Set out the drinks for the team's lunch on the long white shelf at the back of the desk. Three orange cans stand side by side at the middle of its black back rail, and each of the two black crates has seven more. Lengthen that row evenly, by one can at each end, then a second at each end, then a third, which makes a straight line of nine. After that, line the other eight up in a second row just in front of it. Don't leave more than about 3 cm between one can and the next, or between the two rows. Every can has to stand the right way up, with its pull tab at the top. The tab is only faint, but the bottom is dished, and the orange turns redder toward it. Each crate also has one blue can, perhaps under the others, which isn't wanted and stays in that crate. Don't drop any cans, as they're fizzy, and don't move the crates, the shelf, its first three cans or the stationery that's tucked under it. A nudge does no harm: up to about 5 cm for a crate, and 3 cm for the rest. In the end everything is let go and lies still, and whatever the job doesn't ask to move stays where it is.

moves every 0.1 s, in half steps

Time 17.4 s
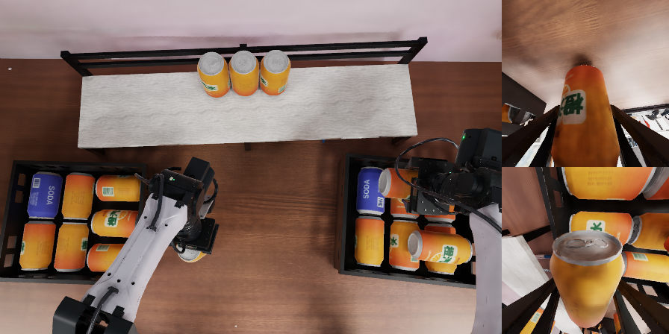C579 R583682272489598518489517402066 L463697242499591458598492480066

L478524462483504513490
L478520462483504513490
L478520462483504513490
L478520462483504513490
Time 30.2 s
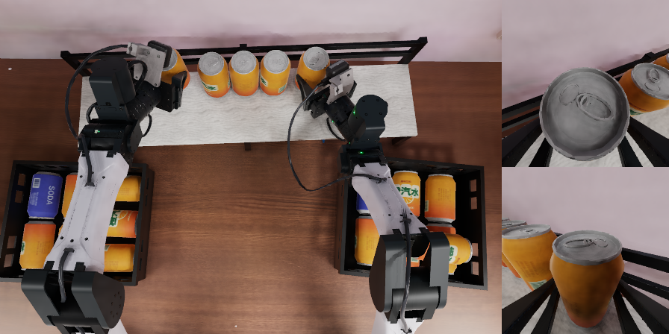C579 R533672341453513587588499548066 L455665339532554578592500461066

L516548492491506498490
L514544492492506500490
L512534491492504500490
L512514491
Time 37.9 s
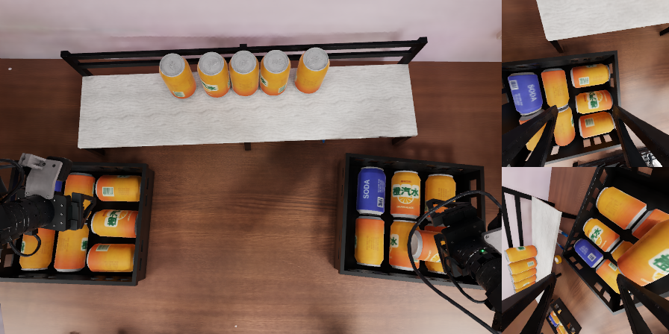C579 R588666253489584553535553423085 L406670267518595528598487484075

R539488484488520518500 L455532439477498506500
R543482483490522517500 L453536438474498505500
R546480471487524520500 L451542430470498504500
R544480478492522517500 L457540439474498503500
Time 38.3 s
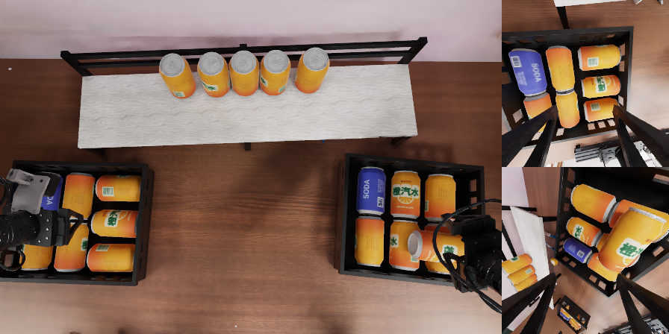C579 R594667245485589543519545413085 L399672258515597519598487488075

R546480480492522517500 L453548440472498503500
R544480470487524520500 L453556430467498500500
R543482481491520515500 L461556438467498498500
R546486480491520513500 L463562445471498499500
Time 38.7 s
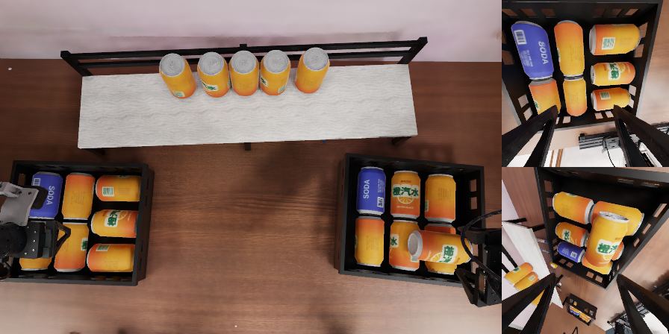C579 R598666238481591536505537407085 L392675251513598511599488491075

R544490472487522514500 L467562453475500500500
R542490479490518511500 L472556456477500500500
R534506487492516508500 L476556465482500501500
R525516493493514506500 L482556470484500500500
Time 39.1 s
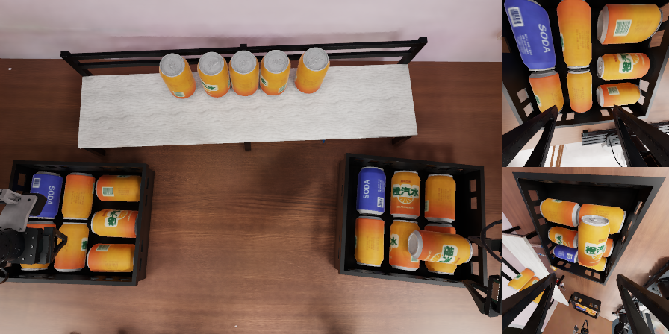C579 R602666234477592531495531405085 L389679247511599507599489493075

R523522492491514506500 L484554469484500500500
R518522491491512506500 L486548471483500498500
R515526494491510506500 L491546473485500498500
R510528497493508504500 L494546477485500498500
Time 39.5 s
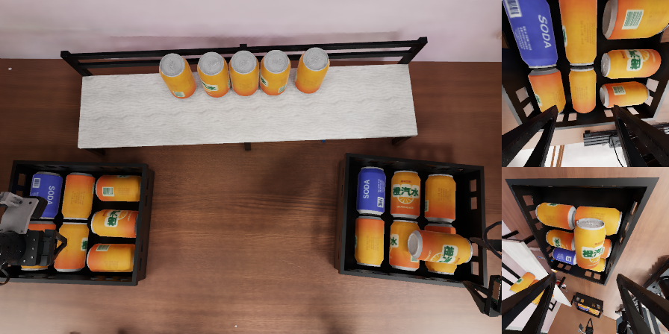C579 R602668233476593529491528404085 L387681246510599506599490493075

R506530500495506503500 L496548478484500496500
R507530504496504501500 L496546478487500497500
R507528504 L498548478486500495500
R507526504 L498544478486500495500
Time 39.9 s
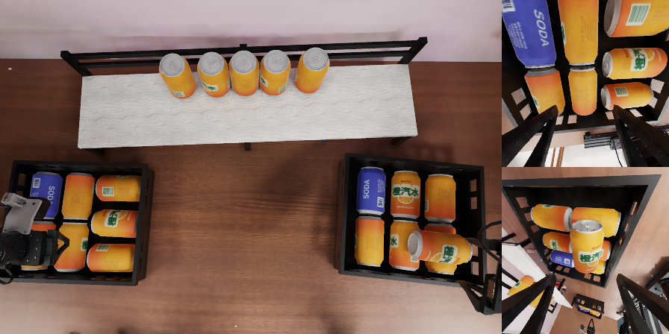C579 R603671233476593529489527404085 L387684246510599505599490493075

R507520502 L498538478487500497500
R507516502 L498536478487498497500
R507512502 L498534478486498495500
R507512502 L497532480487498497500
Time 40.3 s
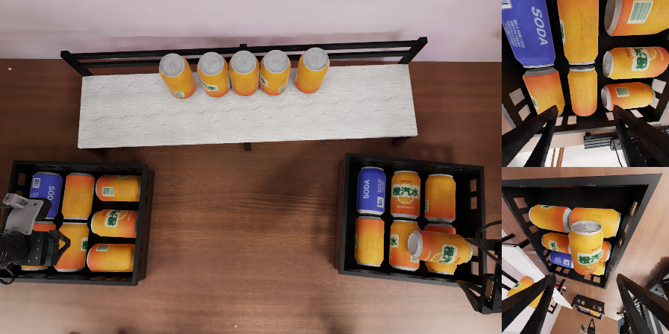C579 R603672233476593529489527404085 L387685245510599505599490493075

R507512504 L497532480487498497500
R507512504 L498528484489500497500
R505510503 L497518488493500498500
R502506501 L498506494
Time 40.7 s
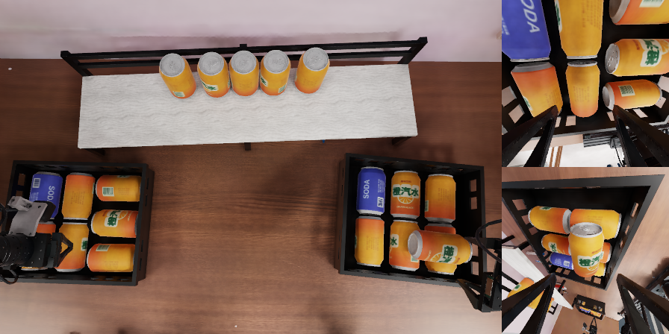C579 R603673233476593529488526404085 L387688243511599500599489494075

hold
hold
hold
R497510503 L501512498498500501500
R494520508501500502500 L501524496496498499500
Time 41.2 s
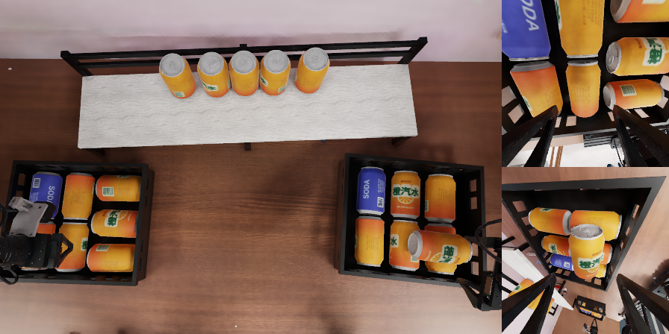C579 R604674234476593529488527404085 L387689243511599500599489494075

R487538512 L503540495
R482550519 L503550497494496500500
R480558520 L505560497496496501500
R480562518 L508564498
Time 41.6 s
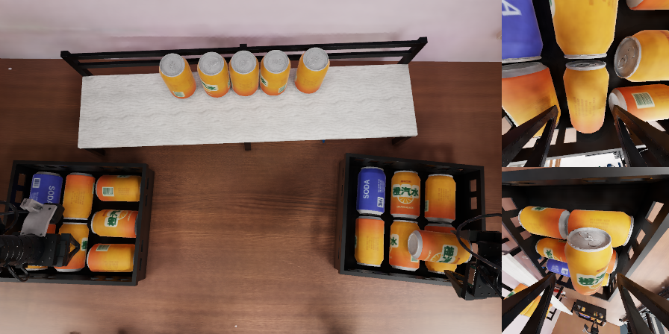C579 R602683237477593529489527404085 L386698242510599499599490494075

R483552513 L512556497
R486544510 L512546499
R491526506501502502500 L509528502
R495514503 L505514503
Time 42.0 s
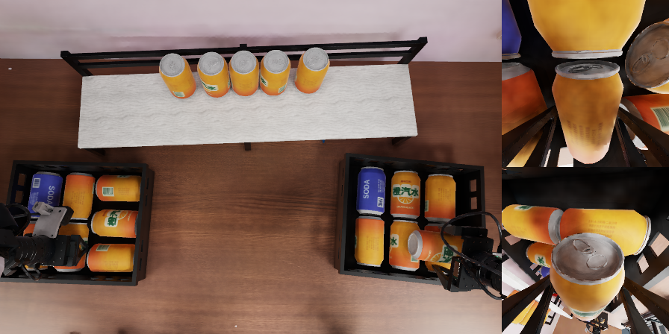C579 R600690239476593529488527404085 L387705241511599498599489495075

R496504501 L503506503
L503502505
L505502505
L505502505
L505502505
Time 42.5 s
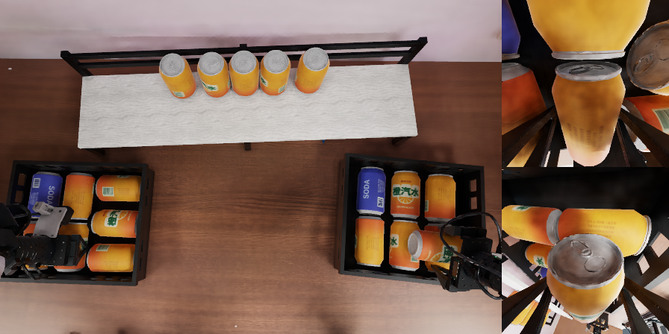C579 R600691239476593529487526404085 L387706242511599498599489495075

L505500503
R499498502500500500460 L503500503500500500460
R499498502500500500460 L503500503500500500460
R500498500500500500460 L502500501500500500460
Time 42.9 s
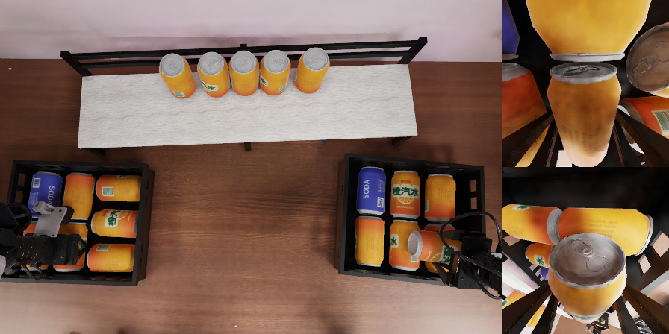C579 R600691239476593529487527404065 L387706242511599498599489496066

R500500500500500500460 L502500501500500500460
R500500500500500500460 L502500501500500500460
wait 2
R501484502 L499480504
R503470503502500499490 L498462507502500501490
R503452505 L494436510505500503490
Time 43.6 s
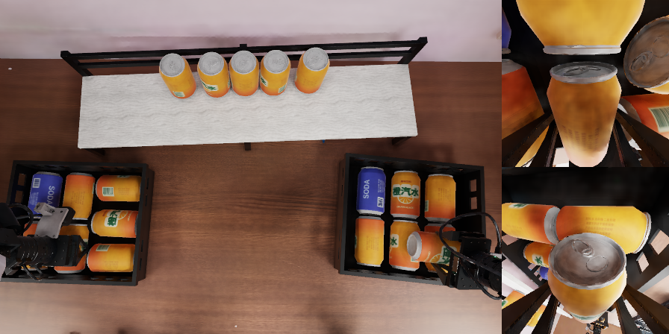C579 R599691238474593527487524404065 L388705240513599495599487497066

R508434508505500495490 L488410518510502508490
R515436517510500491490 L480406528515502511490
R518444522514500490490 L479412530518502514490
R515454517513502493490 L480422526518502512490
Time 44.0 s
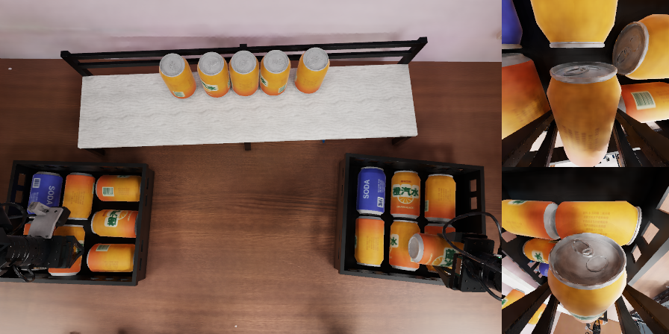C579 R598688237473593525487522403065 L389699240514599493599486497066

R512454515513502493490 L483430521515500511490
R515454517513500493490 L485434521515500509490
R515454517513500493490 L485432521515500511490
R515454519512500491490 L483436523515500511490
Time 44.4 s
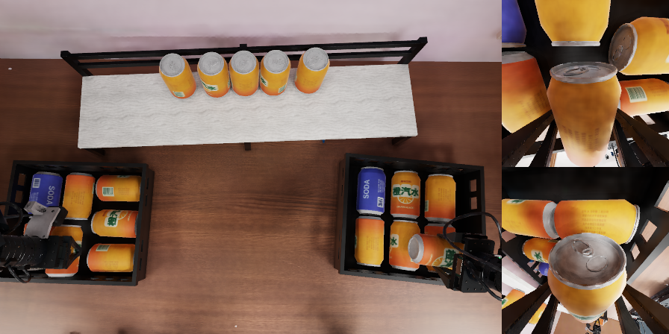C579 R598687237473593525487522403065 L389696240515599492599485497066

R515456519512500491490 L485438521515500511490
R512464513511500493490 L485440521515502511490
R504474507509500496490 L486444518515502509490
R501482504506500498490 L485446521515502511490
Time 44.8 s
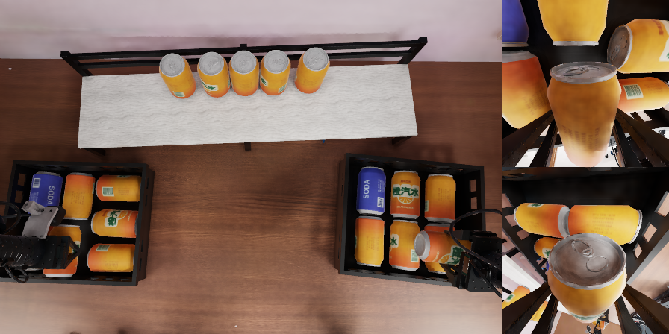C579 R600683239476593528487526404065 L389695240515599492599485497066

R501490502 L485448521515500511490
R501496502 L485450521515500511490
L485450521515502511490
L488458518515502509490
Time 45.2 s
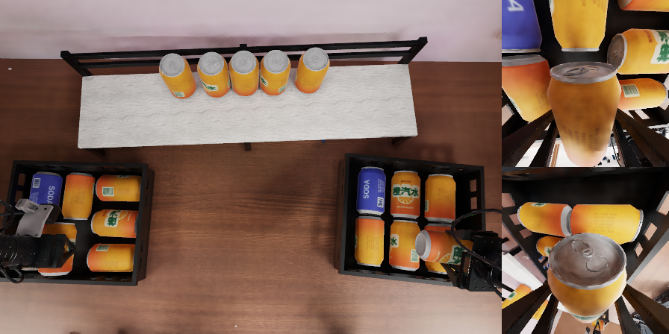C579 R600682239476593529487527404065 L387691241512599496599488497066

L494474510507500504490
L499492502
hold
hold
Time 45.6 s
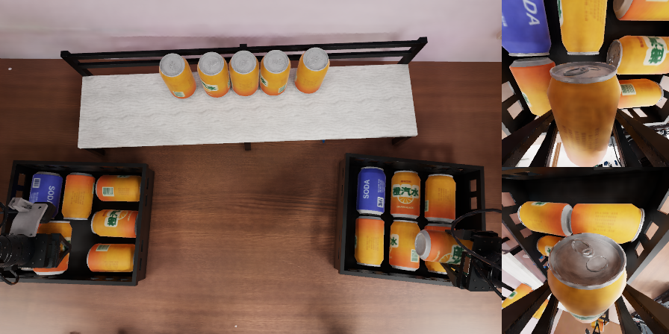C579 R600682239476593529487527405065 L387688242510599498599490497066

hold
R500496516506496492490 L506492515508502498490
R502492531511492485490 L511482528514504498490
R491490546515488479490 L519470551524504498490
R477492554514482476490 L528460567532506498490
R467496556512480474490 L531450581538506496490
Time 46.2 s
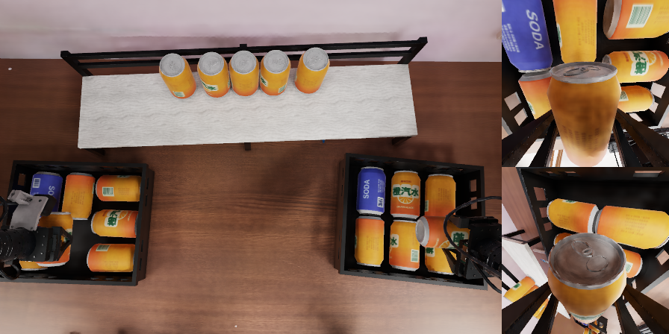C579 R600679247483591538497538408065 L388686247510599505599490493066

R462502551510480475490 L535446586542504495490
R471512532503486481490 L530458569533502493490
R473514532503488479490 L536458567533502491490
R475512540506488476490 L539456572537502490490
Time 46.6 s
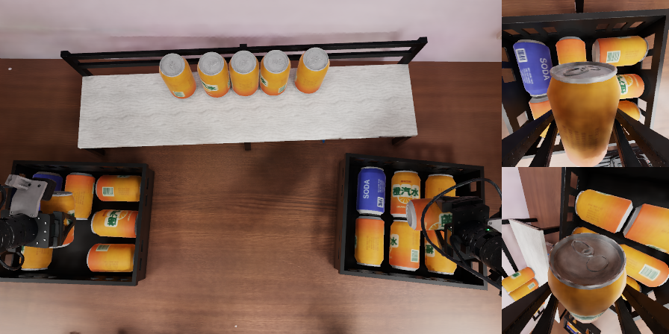C579 R594675259490588546516547413065 L393680259511597523599491488066

R477512537506488476490 L536456569535502491490
R475510538508486475490 L543454571536504489490
R476510543509484471490 L548456574538504488490
R482512534506486474490 L541462564534504489490
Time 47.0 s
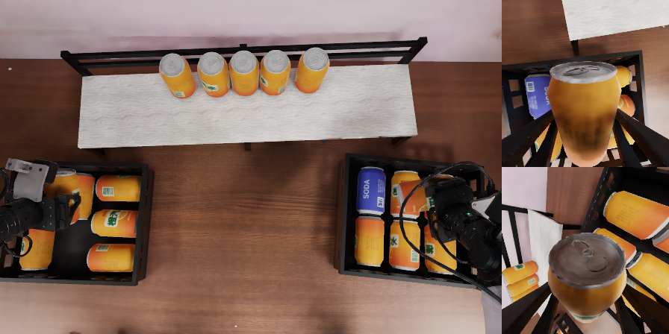C579 R589672269495584554531553421065 L397675271513591539598493483066

R479514539505484472490 L550466559533504485490
R480516549508484469490 L553470563533506483490
R488520540505488472490 L549482547525504483490
R484526543503486472490 L557490543524506479490
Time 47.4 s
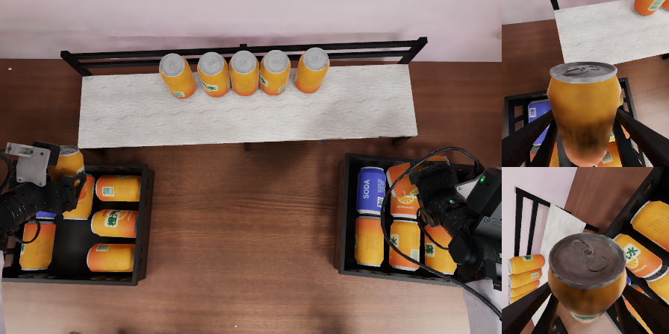C579 R584668278498578562545556431065 L402670282517583554598494479066

R485526553504486468490 L557490551528506480490
R490530548503488472490 L550490543523506484490
R487522553505488470490 L557492543522508480490
R487506563512486466490 L555496552526508481490
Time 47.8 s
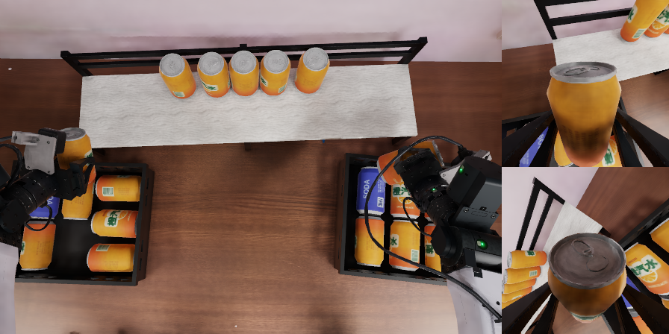C579 R579667286501573568558555440065 L407666292520572566597495476066

R492504558511490470490 L549500545522508482490
R487498563512488468490 L555510544517508479490
R489488575518486464490 L555516552519510478490
R493486568517490469490 L546524544516508481490
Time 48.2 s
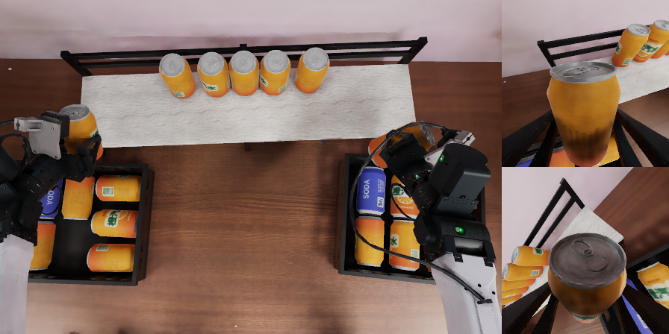C579 R575665295502566575571552452065 L413660302525558577596497472066

R487490568518488466490 L551532545513510480490
R484492572519486462490 L554530550517510479490
R489498561514490467490 L545528540514508482490
R485500562514488465490 L551532538513510480490
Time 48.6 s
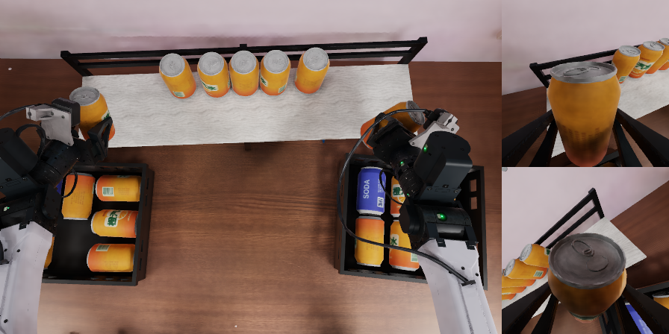C579 R570662304502558581582546465065 L418659311530545584595498468066

R484494572520488464490 L552530549518512481490
R491494560517492469490 L543534537511510485490
R483500560516490467490 L546538536510510483490
R481498569520488464490 L547524548521510484490
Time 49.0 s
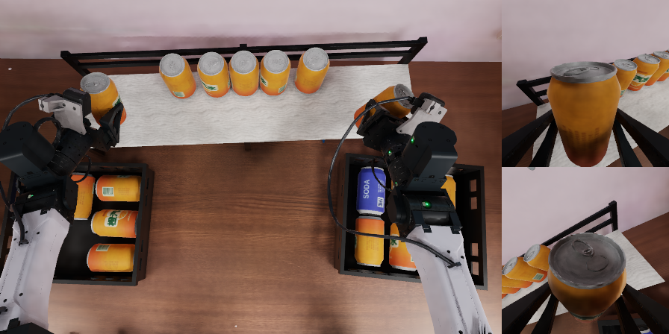C579 R566660313501549587590537478065 L424657320534531589593500464066

R472496584525484460490 L554514556529512484490
R466500583524480459490 L558518557527514483490
R461502580524478459490 L555518554527512483490
R459502581524476459490 L548508551527510485490
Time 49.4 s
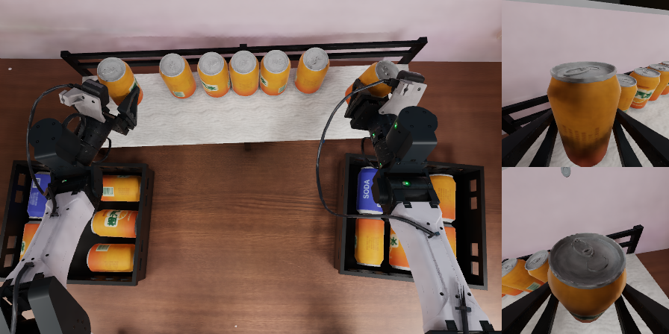C579 R561658326497536593597522495065 L432658330541511591591502459066

R457504579524476459490 L541508545523508486490
R457506579525476460490 L535514540522506488490
R466528569519482468490 L523534533512504489490
R477546555512488474490 L515548527504502491490
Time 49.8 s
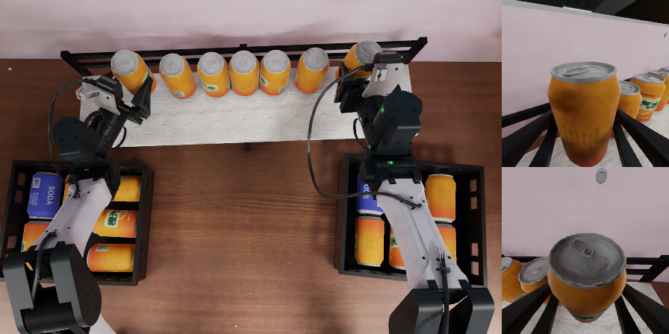C579 R555659337490526596599505509065 L437661335544500590590503456066

R487546538506494482490 L507540519500500494490
R492546527503498489490 L502530514
R495536522503502495490 L501516510505498497490
R499530519 L501512510505496497490
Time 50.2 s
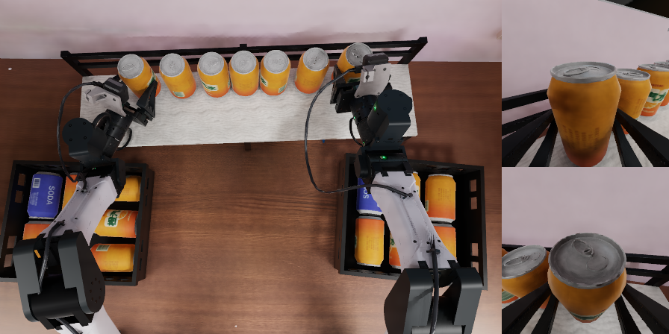C579 R554666339488528595599500512065 L438667337544500590590501456066

R499530519 L501516510
R498530517 L501518510
R500526515 L500514508
R501526512501504498490 L498512507501498498490
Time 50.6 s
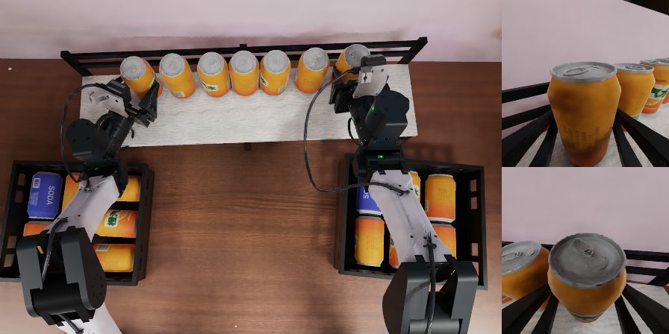C579 R554668340488527595599500512065 L438670337545501590590500455066

R503528512 L498510507
R503534512499504498490 L498514507501496498490
R504538509 L496518507
R504536509 L495514505
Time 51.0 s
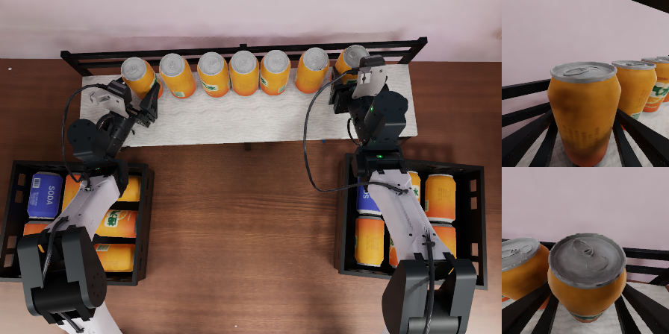C579 R554669340488528595599500512065 L438671337545501589590500455066

R504530509 L495510505
R504526509 L495506505
R504526509 L495506505
R504526509 L495506505
R504526509 L495506505
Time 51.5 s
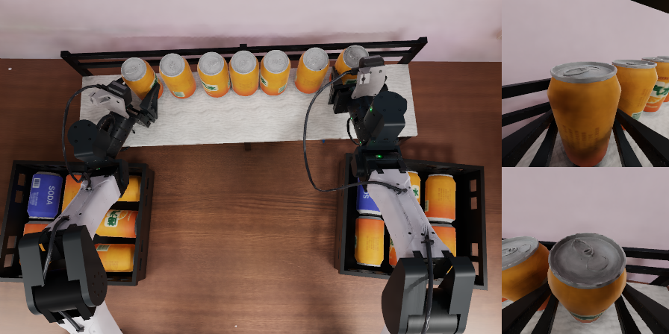C579 R554670341488527595599500512065 L438671337544500590590500456066

R503524505498506499490 L495508505
R505512505 L497504505
R503500503
hold
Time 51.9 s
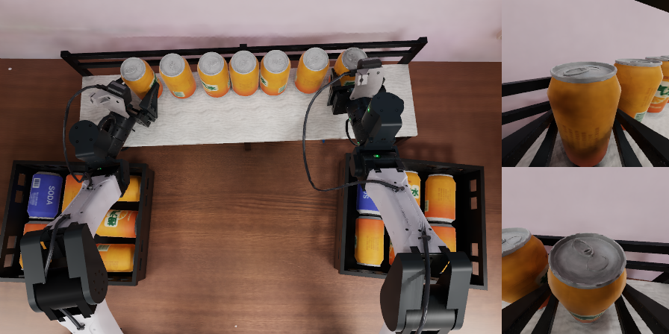C579 R554673341489528595599499511065 L437672338543500590590499457066

hold
hold
hold
hold
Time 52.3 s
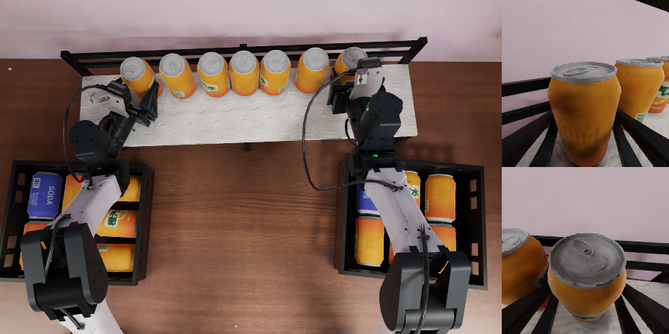C579 R554673341491528595599499510065 L437672338543500590590499457066

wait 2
R500502500 L502504499
L502504499
R499502498 L502504499
L502506499
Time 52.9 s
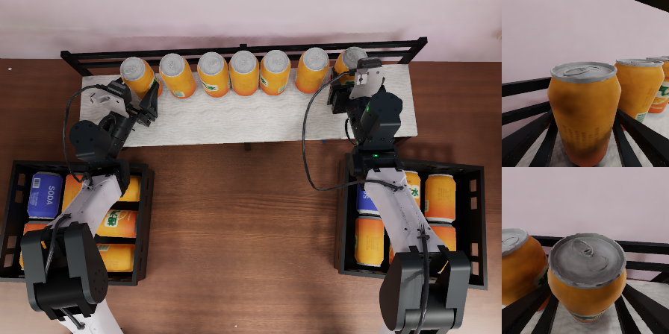C579 R554673341491528596599499510065 L437672338543499590590499457066

R499504498500500500514 L502506499498502501514
R499502498500500500509 L502506499498500501509
R499504498500500500507 L501504498498500501507
R498518494494498502500 L501516496
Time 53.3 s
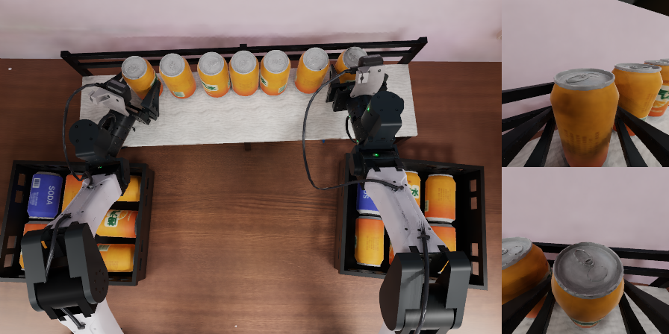C579 R554670342491525596599499510074 L438670338543498590590501457075

R498520494494500500500 L499518496494500500500
R498520494494500500500 L498518494494500500500
R498520494494500500500 L498516494
R498518494494500502500 L498516494
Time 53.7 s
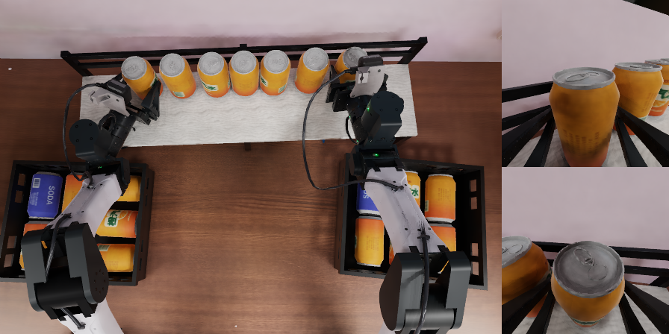C579 R554671342491526596599499510074 L438670338543498590590500457075

R498516494 L498514494
R501510487 L492504484
R501502479 L485494473500500500500
R503492470 L473478451
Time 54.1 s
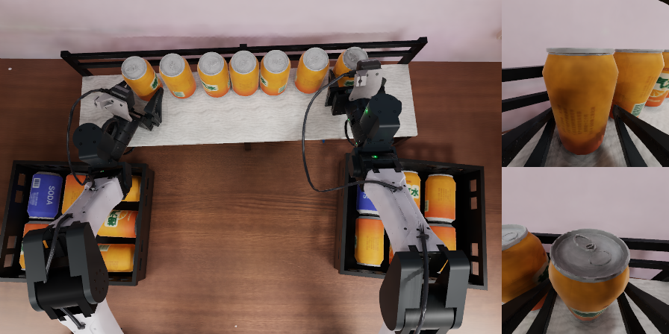C579 R554675340491529595599499510074 L438676335543503590590497457075

R506468466504500501500 L462452433509500502500
R508442459508500500500 L453440423506498498500
R511428456511500501500 L451440422503496497500
R518432444506500500500 L457456439494488491500
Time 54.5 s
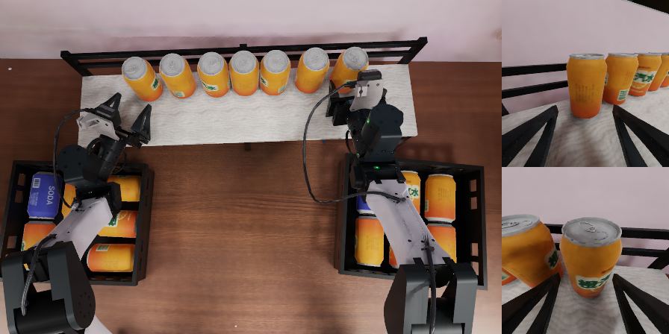C579 R554673333491531595599499510074 L431673324540504592592496460075

R524444434500502500500 L459470455484482488500
R527454427494502500500 L477478477477476483500
R532462424492502500500 L487478491475472482500
R537464426490504501505 L491468498478468481500
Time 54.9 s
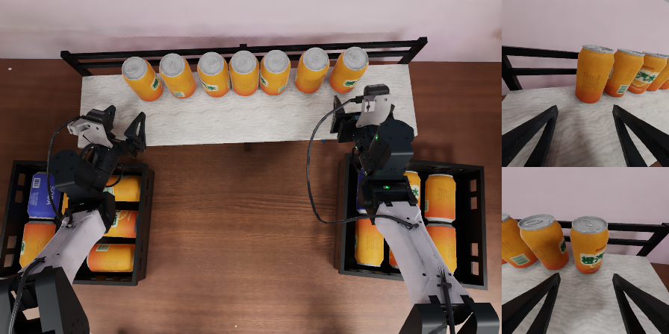C579 R556670322492538592600500509075 L428674319531518593594482472075

R537468426488504501505 L496464501480468480500
R535474429484504502500 L491460496480466480500
R537480428482504501500 L482458494480462480500
R540484430480504501500 L475448490483462482500
